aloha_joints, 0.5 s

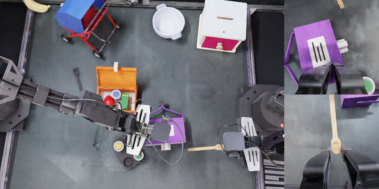R joints 59 -35 65 -35 45 78, -128 -286 93, -6 51 -86, 100 8 -2, 16. L joints -11 23 10 2 23 0, -101 -65 69, -9 -56 -82, -98 17 -1, 0. Camera -196 -25 939, 26 0 -97, 4 -100 1
[-0.196, 0.397, 0.167, 0.037, 0.409, -0.006, 0.00, 1.035, -0.606, 1.141, -0.615, 0.787, 1.366, 0.25]

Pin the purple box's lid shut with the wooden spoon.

[-0.202, 0.410, 0.174, 0.032, 0.415, 0.001, 0.00, 0.791, -0.364, 1.171, -0.812, 0.467, 1.414, 0.02]
